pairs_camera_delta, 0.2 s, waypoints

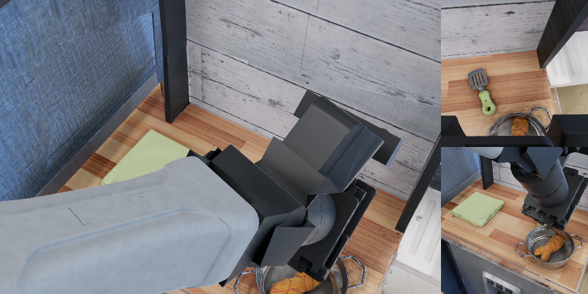R 90 107 598, 38 10 92, 79 48 -38, 35. Camera 605, 0 -61 -79

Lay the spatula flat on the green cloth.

position x=-5 y=-13 z=+3 rotation rx=-1.7 ry=-8.7 rz=-8.9 grip=-1
